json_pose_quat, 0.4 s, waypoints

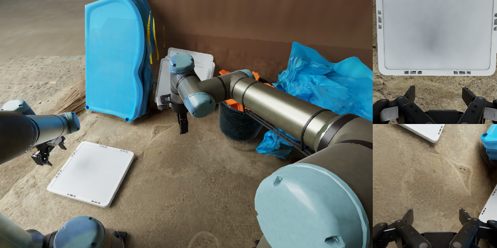R 436 57 230, 13 4 -99, 96 24 14, 88. L 349 624 64, -1 0 -100, -98 20 0, 88. Camera -126 4 853, 67 4 -74, 6 -100 0
{"right": {"position": [0.436, 0.057, 0.230], "rotation": [0.039, 0.616, 0.785, 0.056], "gripper": 0.088}, "left": {"position": [0.349, 0.624, 0.064], "rotation": [0.003, 0.633, -0.774, -0.001], "gripper": 0.088}}

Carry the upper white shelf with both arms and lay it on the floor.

{"right": {"position": [0.372, 0.203, 0.136], "rotation": [0.007, 0.710, 0.704, 0.027]}}
